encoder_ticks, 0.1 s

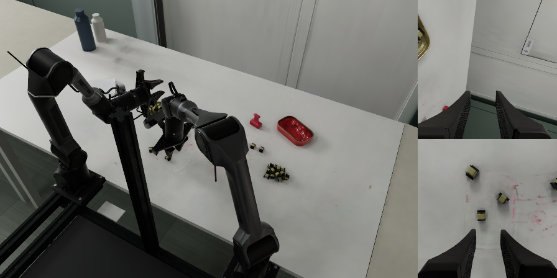R joints 60 122 -91 2 56 -17, 226 92 52, 5 14 -99, 97 -25 2, 32. L joints -13 89 -16 0 -59 -106, 362 230 166, 97 -18 -17, 20 17 96, 33. Camera -400 -388 925, 60 33 -72, 49 -87 0
2731,3432,1009,2067,2687,1851,32,1902,3063,1867,2054,1376,836,33

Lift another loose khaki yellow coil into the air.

2743,3439,1005,2063,2684,1848,33,1902,3063,1867,2054,1376,836,34
